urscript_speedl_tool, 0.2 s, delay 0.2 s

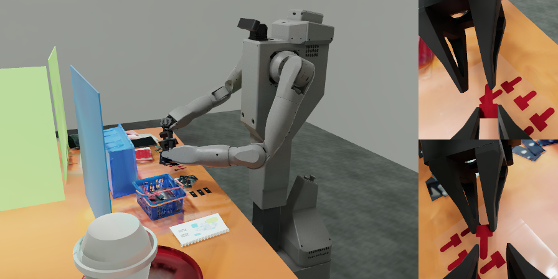R -220 818 1974, 12 62 -78, -97 22 3, 27. L -208 827 1935, -3 49 87, 100 7 -1, 18. Camera 883, 0 34 94, 100 0 0

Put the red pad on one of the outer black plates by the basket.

speedl(in_tool([-0.023, -0.015, -0.001, -0.18, 0.06, 0.20]), a=5) # right
rq_move(177) # right
speedl(in_tool([-0.056, 0.027, -0.102, 0.11, -0.07, -0.06]), a=5) # left
rq_move(216) # left
